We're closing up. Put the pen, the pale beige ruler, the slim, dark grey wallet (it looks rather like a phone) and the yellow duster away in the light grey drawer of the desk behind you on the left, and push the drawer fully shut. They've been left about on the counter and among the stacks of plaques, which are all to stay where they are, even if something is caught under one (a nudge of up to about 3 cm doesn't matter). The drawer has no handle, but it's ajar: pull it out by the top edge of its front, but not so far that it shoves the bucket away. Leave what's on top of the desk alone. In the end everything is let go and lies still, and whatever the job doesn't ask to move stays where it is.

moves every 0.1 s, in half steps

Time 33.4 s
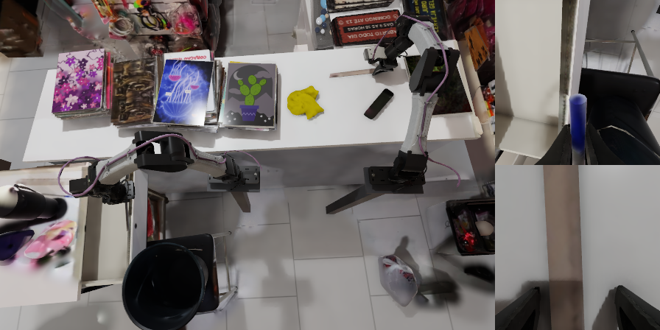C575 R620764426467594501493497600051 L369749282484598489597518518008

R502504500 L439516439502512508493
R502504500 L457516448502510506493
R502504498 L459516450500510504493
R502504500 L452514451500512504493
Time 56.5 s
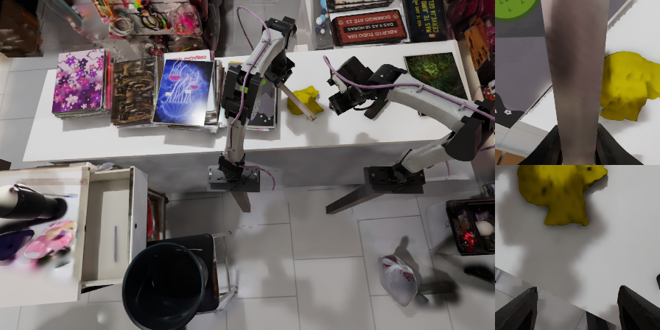C575 R567724364485595528586499550055 L516729387510599491579498561021

R510484501504504502500 L424494496496510506490
R510484501504504502500 L422492496498512506490
R510486501504506502500 L420494494498514508490
R508494500 L408494493496514508490
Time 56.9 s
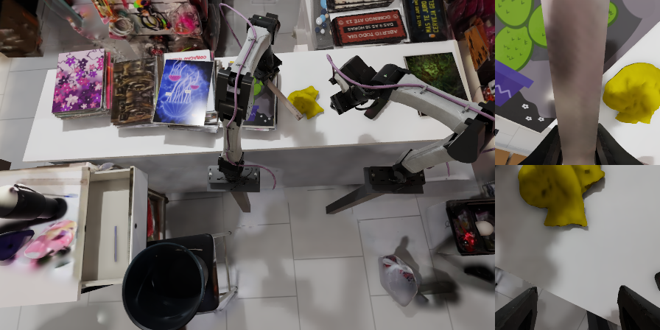C575 R568722363484594530587499549055 L502726388509599490581498559021

R506500502 L420498496496512508490
R508506502502506498500 L420502494496512508490
R512510505504508498500 L418504492496514508490
R514510505504510498500 L408502491496514508490
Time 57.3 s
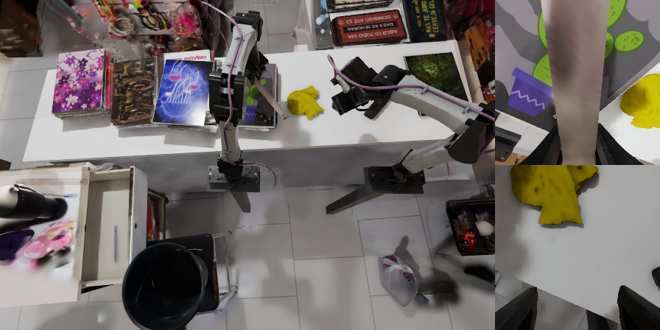C575 R569723363486594530588498547055 L492724388508599490582499557021

R508504508506508500500 L420502494496512508490
R511504513508514502517 L420504494496514506490
R515510515512518503517 L418506492494516506490
R523516515512524503509 L408504493496514506490
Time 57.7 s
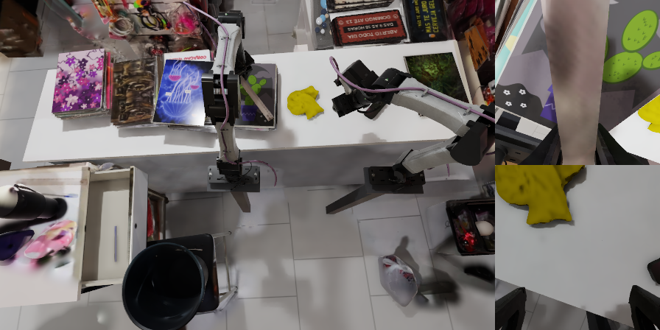C575 R573725363490594533591496540071 L478723389507599489584500554021

R515510517512520503500 L422504494496512506490
R517508521514522505500 L424504492496514506490
R519510523516526505500 L422502490498516506490
R527516521516530503500 L410502489498516506490
